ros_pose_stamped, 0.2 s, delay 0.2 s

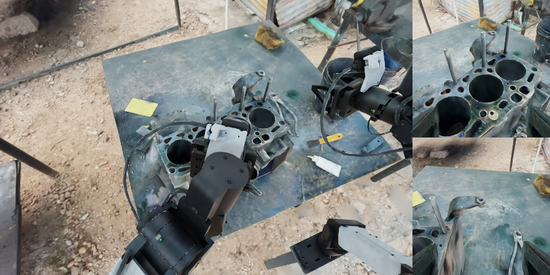R 317 -357 372, 93 17 -32, 17 -98 0, 70. L 256 -62 373, 75 -58 -32, -61 -79 0, 69. Camera 47 69 773, 50 -20 -84, -37 -93 0
right_pose: {position: {x: 0.3167, y: -0.3567, z: 0.3717}, orientation: {x: -0.809, y: -0.069, z: -0.582, w: 0.053}}
right_gripper: {position: 0.0696}
left_pose: {position: {x: 0.2564, y: -0.0624, z: 0.3726}, orientation: {x: 0.770, y: -0.263, z: 0.551, w: 0.185}}
left_gripper: {position: 0.0695}

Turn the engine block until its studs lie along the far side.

finished: true
